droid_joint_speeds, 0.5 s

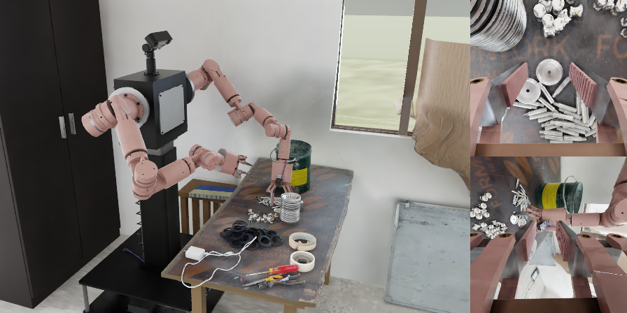R joints -56 55 49 -109 67 39 -103, 393 -37 246, 30 84 -46, 15 43 89, 27. L joints -141 -104 128 -37 -38 70 47, 493 109 34, 0 -25 -97, -100 2 0, 53. Camera 939 -1676 929, -32 88 -34, 94 34 0

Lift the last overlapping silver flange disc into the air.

[0.00, 0.00, 0.00, 0.00, 0.00, 0.00, 0.00, 0.66, 0.01, -0.04, -0.01, 0.14, 0.01, -0.13, 0.03, 0.35]
